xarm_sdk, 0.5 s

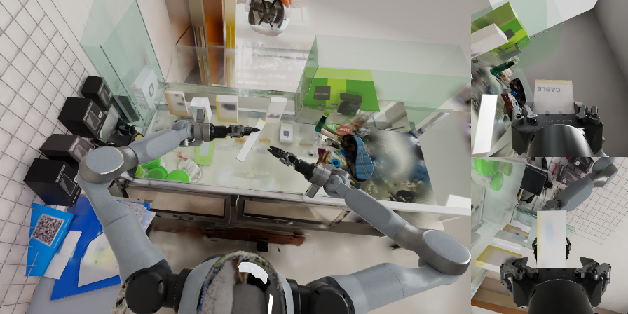R 501 -80 212, 39 91 14, -39 3 92, 101. L 561 -32 232, 10 -99 3, -40 -1 92, 72. Camera 43 18 1038, 44 3 -90, 9 -100 1
right.set_servo_cartesian([500.5, -80.2, 211.8, 81.5, 21.4, 153.9])
right.set_gripper_position(842)
left.set_servo_cartesian([560.9, -32.4, 231.6, 87.8, -23.5, 6.7])
left.set_gripper_position(602)

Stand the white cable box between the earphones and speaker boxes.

right.set_servo_cartesian([495.9, -78.2, 210.8, 80.8, 20.7, 154.6])
right.set_gripper_position(850)
left.set_servo_cartesian([559.0, -38.0, 234.0, 86.9, -22.7, 7.0])
left.set_gripper_position(264)
